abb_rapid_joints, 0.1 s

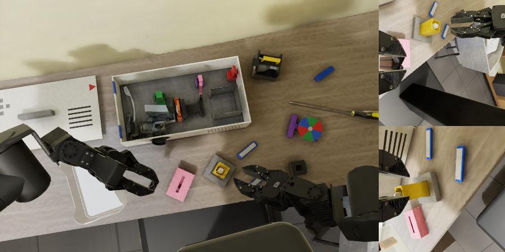R joints 93 -99 -40 -151 103 -15 35, 187 -104 106, 34 48 -81, -64 75 18, 33. L joints 103 105 74 -123 25 -6 -61, 210 129 171, -43 -60 -68, -81 58 0, 23. Camera 202 34 990, 16 -3 -99, -16 -99 0
T_ROB_R: MoveAbsJ [93.4,-99.5,-39.7,-150.9,103.1,-14.9,35.4], vmax, fine, tool0;
T_ROB_R: g_MoveTo 32.6;
T_ROB_L: MoveAbsJ [102.5,105.2,74.2,-122.9,25.2,-5.7,-61.4], vmax, fine, tool0;
T_ROB_L: g_MoveTo 22.9;

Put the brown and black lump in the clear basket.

T_ROB_R: MoveAbsJ [91.9,-99.0,-41.0,-149.7,95.9,-15.2,34.8], vmax, fine, tool0;
T_ROB_R: g_MoveTo 31.8;
T_ROB_L: MoveAbsJ [102.1,99.7,74.0,-122.0,23.8,-9.2,-64.0], vmax, fine, tool0;
T_ROB_L: g_MoveTo 0.0;
